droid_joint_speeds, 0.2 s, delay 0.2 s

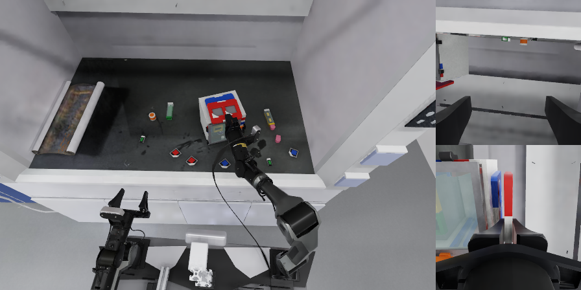R joints 34 101 -65 28 -34 67, 476 -52 199, 95 31 0, 0 -1 100, 9. L joints -4 0 3 -1 8 -3, 187 282 90, 99 -8 -8, 7 100 -7, 86. Camera -86 -37 940, 51 2 -86, 6 -100 1

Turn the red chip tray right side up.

[0.03, 0.03, -0.01, 0.13, -0.06, -0.12, 1.00, 0.00, 0.00, 0.00, 0.00, 0.00, 0.00, 0.00]
